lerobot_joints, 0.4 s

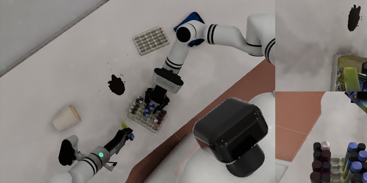R joints 38 106 -125 -47 95 64 -102, 261 -35 20, -16 63 -76, 97 25 0, 26. L joints -31 -71 161 82 28 29 -167, 244 101 100, 4 -72 -70, 25 -67 70, 22. Camera 117 178 1203, 18 -18 -97, -70 -71 0
{"right_j1.pos": 38.4, "right_j2.pos": 106.4, "right_j3.pos": -125.3, "right_j4.pos": -46.6, "right_j5.pos": 94.9, "right_j6.pos": 64.3, "right_j7.pos": -101.8, "right_grip.pos": 42, "left_j1.pos": -31.4, "left_j2.pos": -71.1, "left_j3.pos": 161.2, "left_j4.pos": 82.1, "left_j5.pos": 27.6, "left_j6.pos": 29.4, "left_j7.pos": -167.1, "left_grip.pos": 35}

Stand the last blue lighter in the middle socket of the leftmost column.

{"right_j1.pos": 38.4, "right_j2.pos": 106.4, "right_j3.pos": -125.3, "right_j4.pos": -46.6, "right_j5.pos": 94.9, "right_j6.pos": 64.3, "right_j7.pos": -101.8, "right_grip.pos": 43, "left_j1.pos": -26.2, "left_j2.pos": -73.3, "left_j3.pos": 162.6, "left_j4.pos": 84.1, "left_j5.pos": 13.4, "left_j6.pos": 24.0, "left_j7.pos": -185.6, "left_grip.pos": 0}
